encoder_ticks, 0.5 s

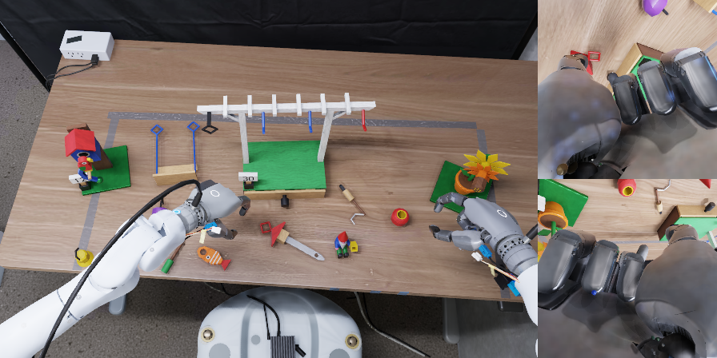R joints -109 -41 41 -136 -8 -5 28, 394 -304 214, 17 53 -83, -94 34 2, 33, tips -48 -144 236, -44 -184 235, -20 -146 137, 1 -146 132, 19 -154 122. L joints 67 67 17 -141 38 12 -35, 398 119 130, -2 -13 -99, 96 -28 2, 37, tips -37 146 233, -35 192 235, -8 146 136, 12 148 131, 31 153 121. Camera 26 25 1133, 43 2 -90, 5 -100 0
808,1577,2517,498,1959,1988,2362,33,-48,-144,236,-44,-184,235,-20,-146,137,1,-146,132,19,-154,122,2809,2812,2236,449,2485,2188,1647,37,-37,146,233,-35,192,235,-8,146,136,12,148,131,31,153,121

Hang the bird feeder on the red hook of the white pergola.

828,1543,2632,614,2049,2086,2463,35,-47,-144,236,-44,-183,235,-20,-146,137,1,-146,132,19,-154,122,2627,2667,2456,501,2637,2147,1543,39,-36,147,233,-35,192,234,-8,146,136,12,148,131,31,153,121
